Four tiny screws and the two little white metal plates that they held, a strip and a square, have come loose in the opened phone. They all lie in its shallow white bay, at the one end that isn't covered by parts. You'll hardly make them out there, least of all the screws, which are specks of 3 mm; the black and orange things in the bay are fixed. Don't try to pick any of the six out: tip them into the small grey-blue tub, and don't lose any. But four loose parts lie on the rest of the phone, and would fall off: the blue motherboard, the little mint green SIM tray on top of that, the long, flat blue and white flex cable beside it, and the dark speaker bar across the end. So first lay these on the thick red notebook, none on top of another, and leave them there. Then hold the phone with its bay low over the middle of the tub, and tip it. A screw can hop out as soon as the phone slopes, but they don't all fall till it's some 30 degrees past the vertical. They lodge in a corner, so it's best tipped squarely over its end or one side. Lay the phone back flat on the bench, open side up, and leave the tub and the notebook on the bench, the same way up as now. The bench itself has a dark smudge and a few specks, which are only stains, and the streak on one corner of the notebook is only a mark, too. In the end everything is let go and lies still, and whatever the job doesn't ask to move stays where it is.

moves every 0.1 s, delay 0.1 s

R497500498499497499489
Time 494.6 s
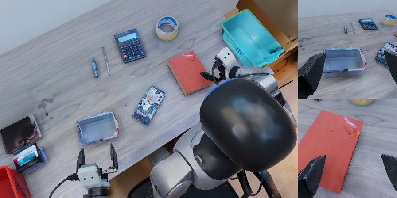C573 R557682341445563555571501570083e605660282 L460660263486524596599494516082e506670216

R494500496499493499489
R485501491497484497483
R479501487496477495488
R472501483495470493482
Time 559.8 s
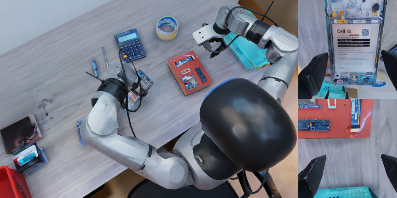C573 R554678357481598491459500591082e591624324 L489672314520597514431504572074e473608269

L517536498479496525490
L514542499481496524490
L510542496487495517490
L506537498494495512490
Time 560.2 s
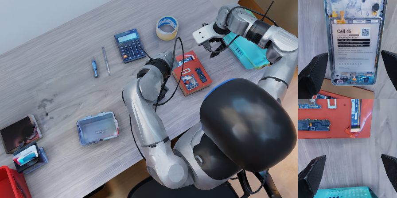C573 R554678357481598491459500591082e591624324 L503687313491598483432506573074e496615290

L496525501500495508490
L497520501501497505490
L493512503502499504490
L494508503501500504490e506504501
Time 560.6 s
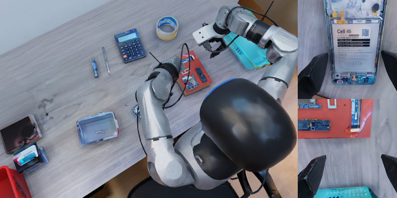C573 R554678357481598491459500591082e591624324 L505697311486597479428505569074e502625293

L494504503501502504490e507500501
L494503503501502503490
L495503502501502502490
L495503502501502503490
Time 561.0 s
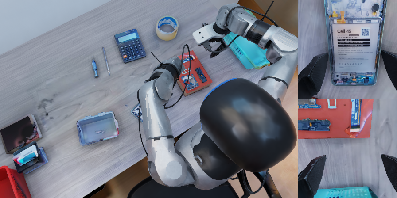C573 R554678357481598491459500591082e591624324 L505698311486597478426504568074e503626293

L495503502501502503490
L495503502501502503490
L495503502501502503490
L495503502501502503490
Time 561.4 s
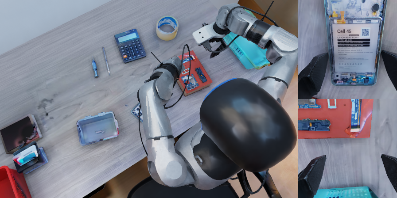C573 R554678357481598491459500591082e591624324 L505698312485597478426504567074e504626294

L495503501501503503490
L495503501501503503490
L495503501501503503490
L495502501500502502490
L495502501500502502490
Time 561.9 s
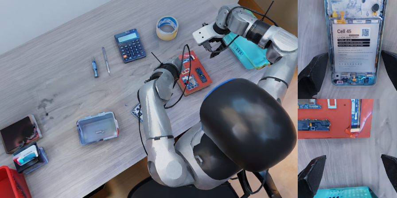C573 R554678357481598491459500591082e591624324 L505698312485597479426503568074e504625294

L495503501500502502490
L495503501501502503490
L495503501501502503514
L495503501500502502508
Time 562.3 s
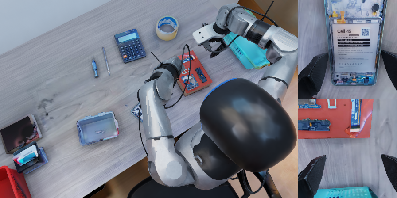C573 R554678357481598491459500591082e591624324 L505698312485597479426503567074e504626294

L496502501500503502507
L495501501500502503500
L495501501500503503500
L495501501500503503500
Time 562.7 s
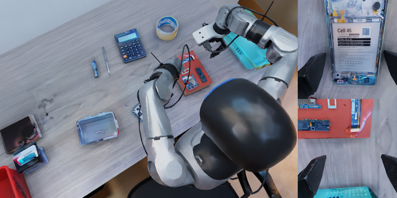C573 R554678357481598491459500591082e591624324 L505699312486597479426504567081e503626293

L494493501501503503500
L494485501501503503500
L492472499500502503500
L490463497500502503500
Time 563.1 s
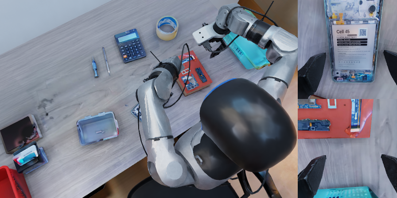C573 R554678357481598491459500591082e591624324 L504696312485597480427503568081e502622293

L484458492
L482458488
L484475489
L488491492499502502500
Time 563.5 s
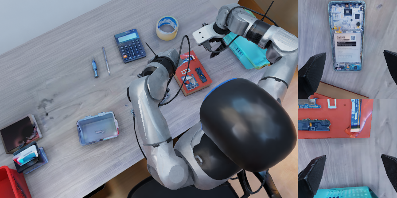C573 R554678357481598491459500591082e591624324 L500683311485597481427502568081e498612290

L492500496499502503500
L493500500500502503500
L495500501500502503500
L495500501500502503500
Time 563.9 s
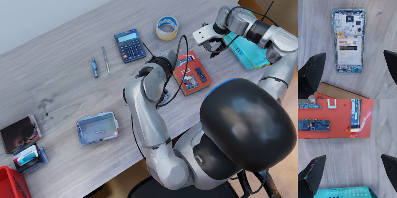C573 R554678357481598491459500591082e591624324 L498680308486597479427504568081e496609289

L494500502501502503500
L494500502501502503500
L494500502501502503500
L495500502500501503500
L495500502500501503500
L494499502501501503500
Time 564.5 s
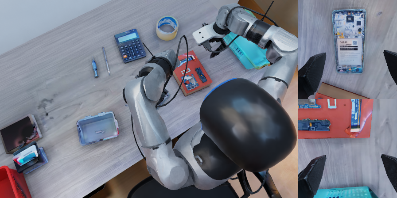C573 R554678357481598491459500591082e591624324 L498681308486597479427504568081e496609289

L495499502501501503500
L495499502
L497500501
L496499501
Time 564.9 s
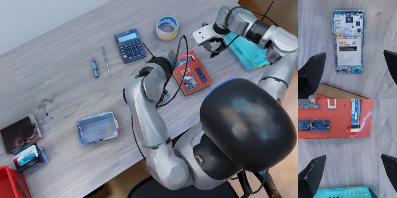C573 R554678357481598491459500591082e591624324 L498681308485597479427504568081e496609289

L496499502
L497499501
L496499502
L496499502
L496499502
L496499502
L496499502
L496499502
L496499502
L496499502
L497499502
L498499501
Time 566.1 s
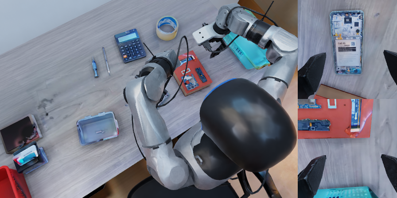C573 R554678357481598491459500591082e591624324 L497681308483596479428502569081e497610289

L498499501
hold
hold
hold
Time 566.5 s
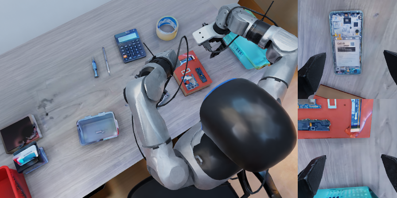C573 R554678357481598491459500591082e591624324 L497681308483596479428502569081e497610289

hold
hold
hold
hold
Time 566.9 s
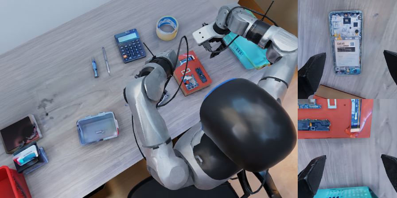C573 R554678357481598491459500591082e591624324 L497681308483596479428502569081e497610289

done
